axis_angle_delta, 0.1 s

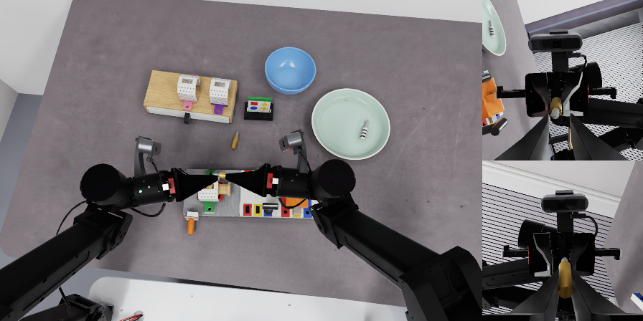R 294 36 187, -1 100 7, 25 7 -97, 10. L 286 72 191, 26 -96 0, -26 -7 96, 18. Camera 144 5 763, 31 3 -95, 9 -100 0

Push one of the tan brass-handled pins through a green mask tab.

right position: -0.2 0.0 0.0; rotation: -0.02 -0.19 0.98 0.8; gripper: 0.0
left position: -0.2 0.9 -0.2; rotation: 0.24 0.95 0.21 0.5; gripper: 1.8
